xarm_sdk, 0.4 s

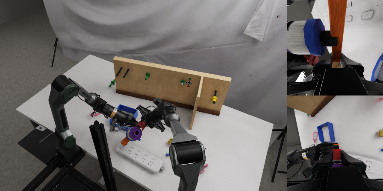R 264 22 169, 13 53 -84, 1 -84 -54, 23. L 262 69 103, 27 -84 -48, 21 54 -82, 22. Camera -314 -331 1018, 60 38 -70, 53 -85 0
right.set_servo_cartesian([264.1, 22.0, 169.1, -147.4, -6.4, -3.4])
right.set_gripper_position(195)
left.set_servo_cartesian([262.4, 68.9, 103.0, -120.3, 18.8, -172.9])
left.set_gripper_position(188)

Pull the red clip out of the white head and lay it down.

right.set_servo_cartesian([293.0, 16.3, 172.6, -147.4, -6.6, -4.5])
right.set_gripper_position(0)
left.set_servo_cartesian([262.8, 68.8, 103.2, -120.3, 18.7, -172.7])
left.set_gripper_position(0)
